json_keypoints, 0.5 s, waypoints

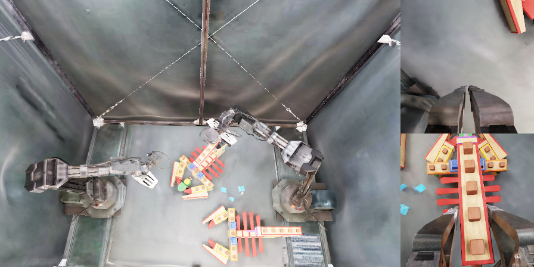R 196 -53 237, -34 34 -88, 72 69 -1, 31. L 54 263 107, -1 1 -100, -56 -83 0, 2. Camera -220 17 1235, 43 -1 -90, 2 -100 2
{"right": {"points": [236.6, -93.3, 342.5, 177.8, -70.2, 237.3, 214.7, -35.0, 236.8]}, "left": {"points": [54.6, 262.2, 227.3, 47.9, 254.0, 107.3, 60.0, 271.8, 107.3]}}

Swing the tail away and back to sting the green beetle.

{"right": {"points": [175.2, -30.3, 319.6, 136.3, -23.9, 203.9, 168.8, 8.5, 203.9]}, "left": {"points": [54.6, 262.1, 227.3, 47.5, 253.4, 107.3, 60.3, 272.4, 107.3]}}
